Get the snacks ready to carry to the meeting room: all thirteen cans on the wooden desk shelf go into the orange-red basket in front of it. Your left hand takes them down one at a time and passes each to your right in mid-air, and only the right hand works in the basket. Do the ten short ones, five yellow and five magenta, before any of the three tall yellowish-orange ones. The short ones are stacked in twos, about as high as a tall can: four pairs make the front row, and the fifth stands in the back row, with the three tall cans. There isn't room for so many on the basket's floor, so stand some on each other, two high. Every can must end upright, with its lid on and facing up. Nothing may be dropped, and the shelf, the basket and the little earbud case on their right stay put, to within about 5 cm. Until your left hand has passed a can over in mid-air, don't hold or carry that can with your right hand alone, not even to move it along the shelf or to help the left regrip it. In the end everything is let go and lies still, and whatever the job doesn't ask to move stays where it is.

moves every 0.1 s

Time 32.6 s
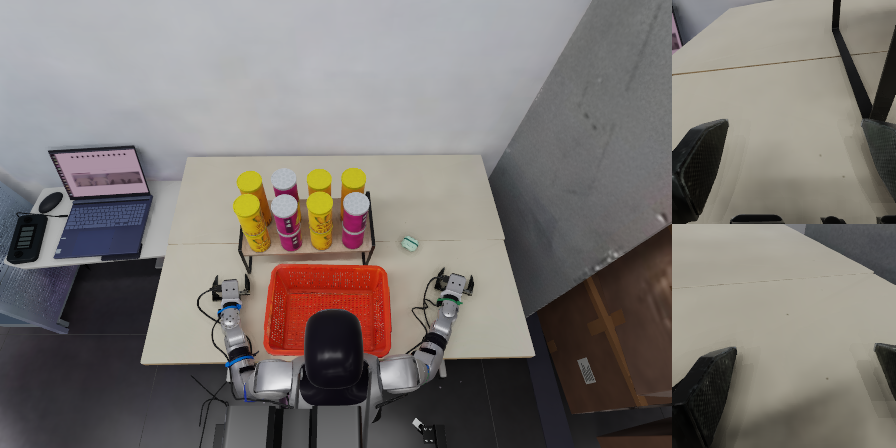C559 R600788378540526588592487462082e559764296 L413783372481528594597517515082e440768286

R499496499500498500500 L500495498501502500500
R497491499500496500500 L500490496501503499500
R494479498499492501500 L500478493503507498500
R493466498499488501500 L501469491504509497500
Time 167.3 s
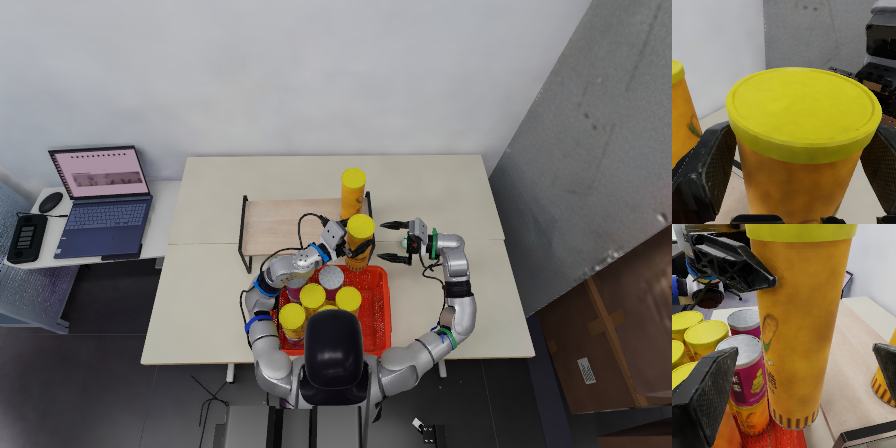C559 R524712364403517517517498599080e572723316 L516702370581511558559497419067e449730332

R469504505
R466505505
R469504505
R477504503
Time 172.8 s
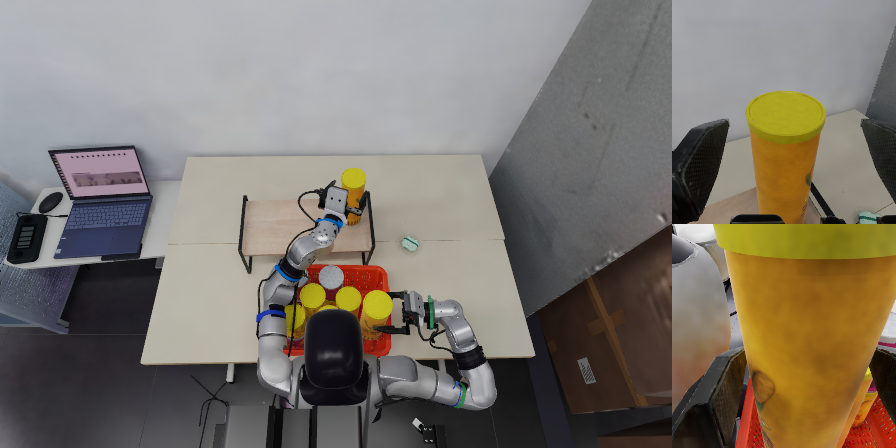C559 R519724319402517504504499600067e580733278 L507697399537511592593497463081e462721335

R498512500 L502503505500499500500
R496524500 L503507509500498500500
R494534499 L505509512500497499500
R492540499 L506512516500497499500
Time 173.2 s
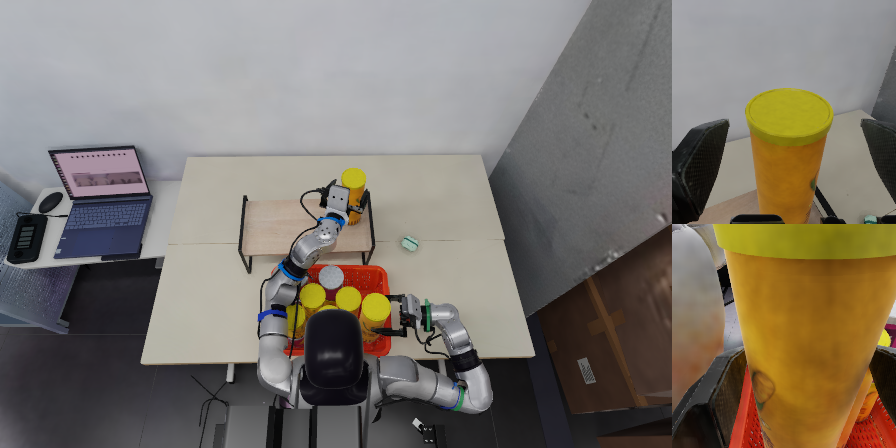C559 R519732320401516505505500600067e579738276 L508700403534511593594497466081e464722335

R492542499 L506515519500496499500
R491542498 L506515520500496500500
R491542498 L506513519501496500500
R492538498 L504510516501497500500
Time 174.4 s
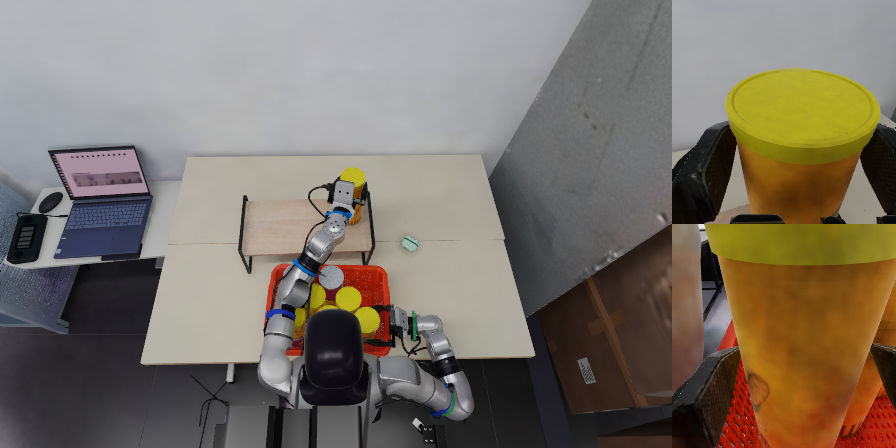C559 R515754320402517505505499600076e573750273 L510707412528511595596497472067e471721334

R498500498 L503499499501500500488
R503498498 L502495499
R508497498 L501491499
R521493499e508486497 L498488496500503500490
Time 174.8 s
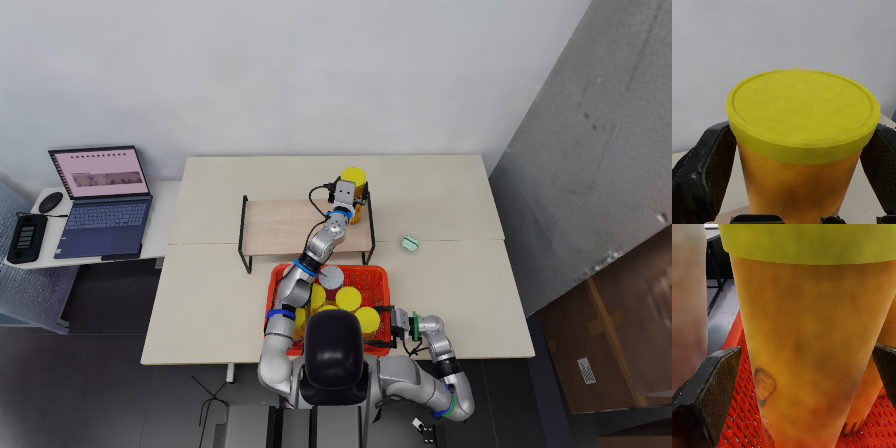C559 R517754319402517504504499600076e573749273 L511706412528511595596498472067e471721334

R530491500e510481497 L495487492500505500490
R532485507 L493488485500509499490
R530479515 L494492480500511499490
R523473524501503501500 L498495476500513499490
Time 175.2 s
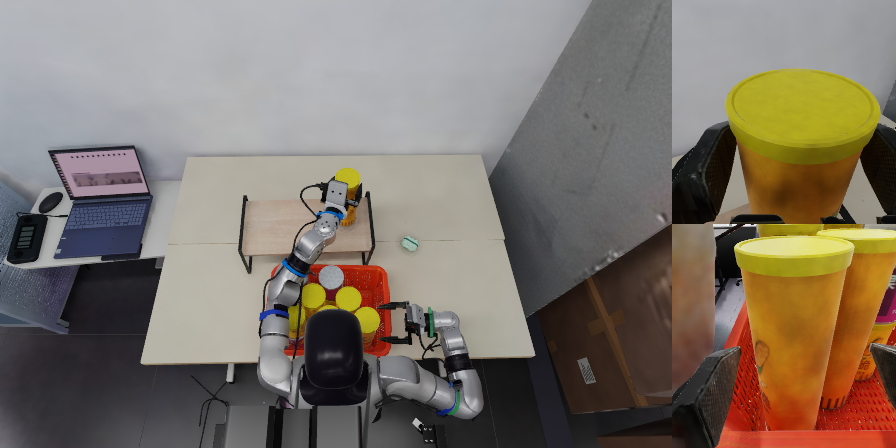C559 R526750321402517504503498600076e577743275 L507704409535511593594499465067e464722335

R518471528500504501500e512480522 L502494473500514499490
R514471529500504501500e511478523 L503493473500513498490
R510471532500504501504 L504494472500513498490
R506470533500505502500 L506494470500514498490
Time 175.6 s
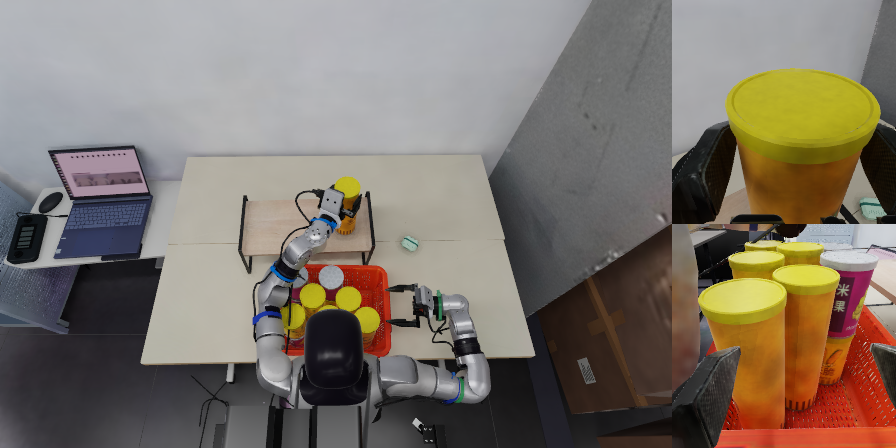C559 R530740331402518506506497600078e580737283 L507704401548512587588499452067e457725334

R505470534499505501500 L506494468500514498490
R504481522498504501500 L504495478500510498490
R502482523498504501500 L505496478500509498490
R500478526499504501500 L505496476499510498490
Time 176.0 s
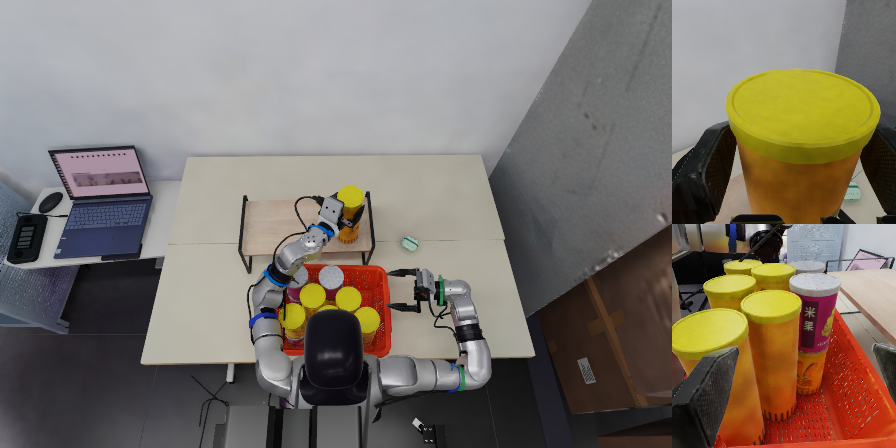C559 R530734338402517508508499600080e580734290 L509703394557511582582499443067e454727334

R499471533500504500500 L505496470499512498490
R501483523498503500500 L503496478500509498490
R501484523497504500500 L504496478500509498490
R499480526498504500500 L505496475499510498490
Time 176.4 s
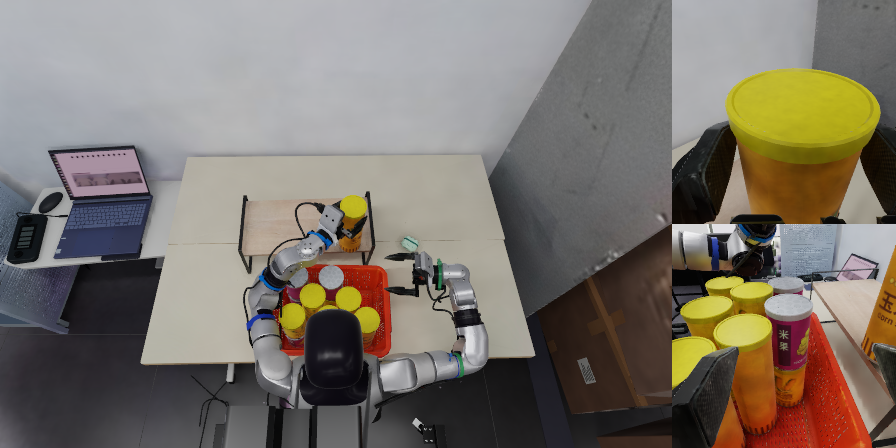C559 R529726347402517510510498600080e579730298 L511703386565511575575499434067e451728333

R497474530499504500500 L506496472499512498490
R499485523498504500500 L504497478499509498490
R500490520497504500500 L503497482499507498490
R500488518499504500500 L503497484499506498490
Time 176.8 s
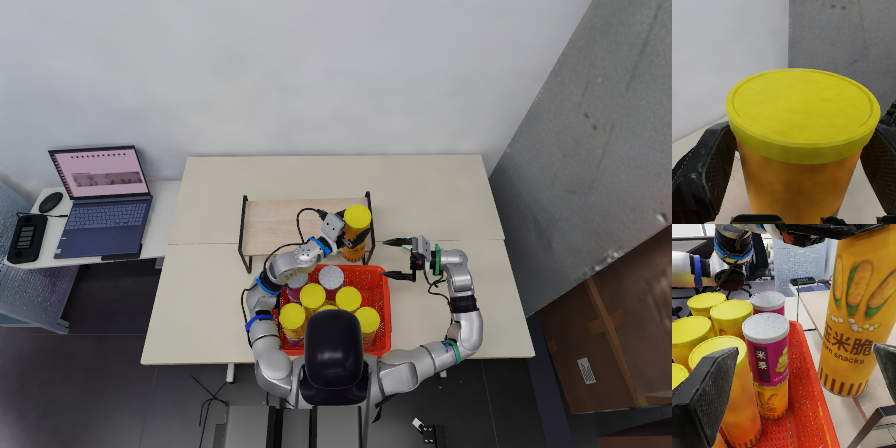C559 R527719356402517512512499599080e577728307 L514703377574512566566498425067e450729333

R499485517500503500500 L503497485499506499490
R500488514 L501498488499505499490
R500490512 L500498491499504499490e502505500
R500491510 L500497492499503498490e503505500
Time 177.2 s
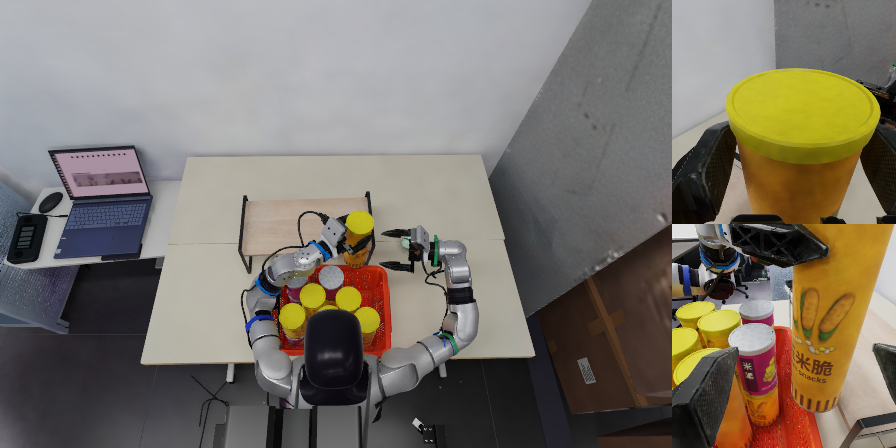C559 R526716360403518514514499599080e574726312 L516702373578512561562498421067e450729333

R500491509501503500500e498491504 L500498494499503498490
R500490508e498491503 L499498495
R500488507 L500498494499503498490
R499488507 L500498494499503498490
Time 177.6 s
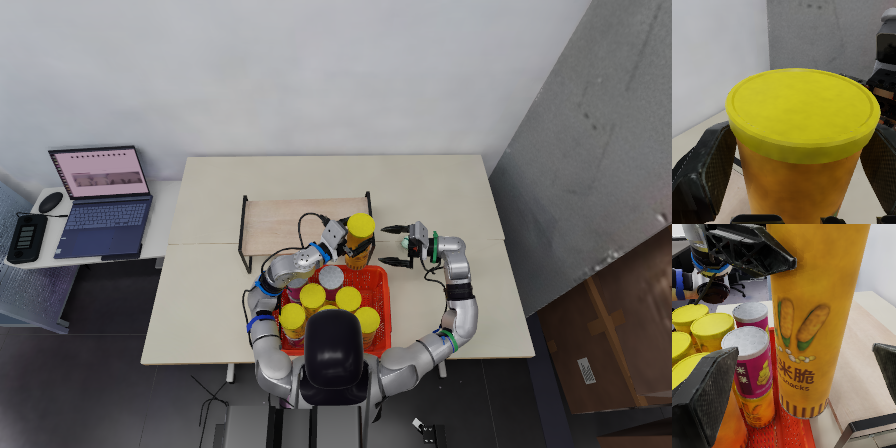C559 R525714363403519515515499599080e573724314 L516702371580512559560499420067e450730333

R500491505 L500499496499502498490
R501494503 L499499498
R501494501 L498499499
R501493501 L498498500
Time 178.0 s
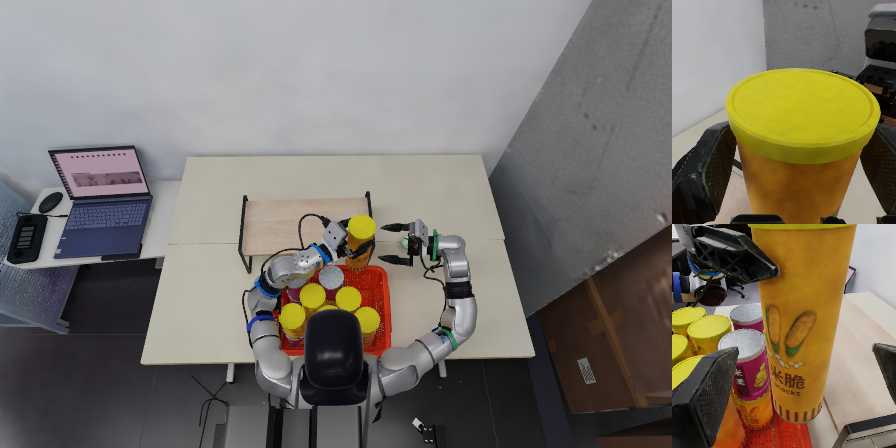C559 R525714364403519516516500599080e573723314 L516702370580512558559499419067e450730333

R501493501 L498499500
R501493501 L498499501
R500495501
R500497500
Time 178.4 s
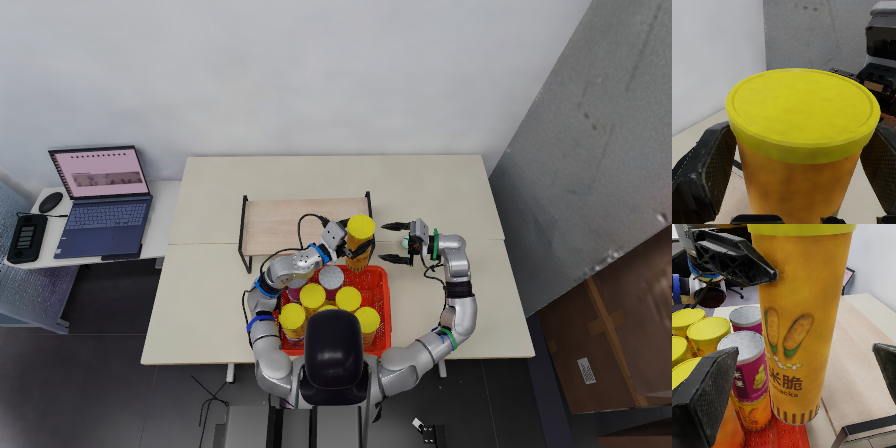C559 R525713364403518516516499599080e573723315 L516702370580511558559498419067e450731333

R500498500
hold
hold
hold
R495500501
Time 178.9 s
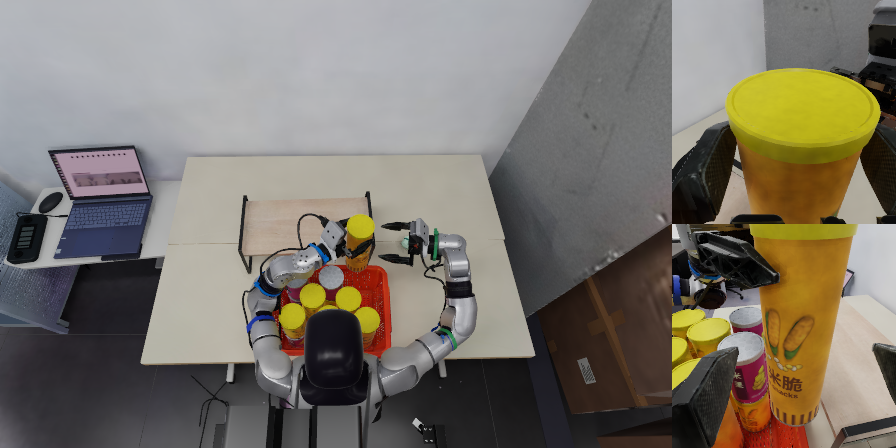C559 R525712364403518516516498599080e573723315 L516702370580511558559497419067e450731333

R490500502
R478501504
R469502505
R466503505
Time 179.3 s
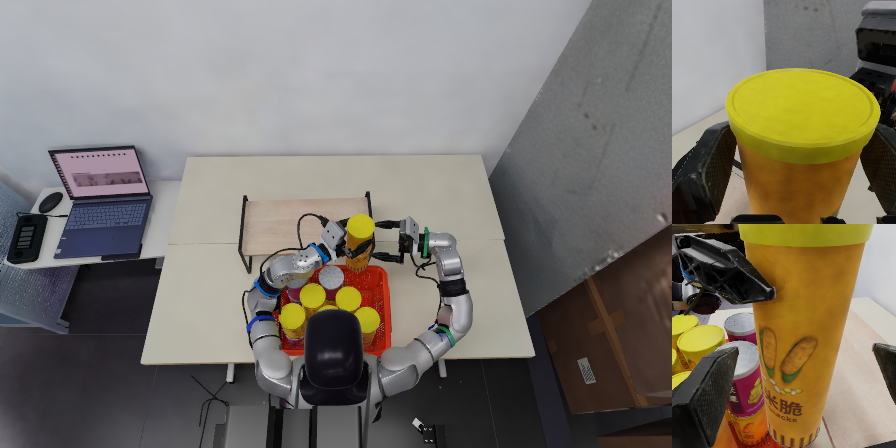C559 R518713365403518516516498599080e571724317 L516702370580511558559497419067e450731333

R469504504
R478503503
R484502502
R492501501499500500474
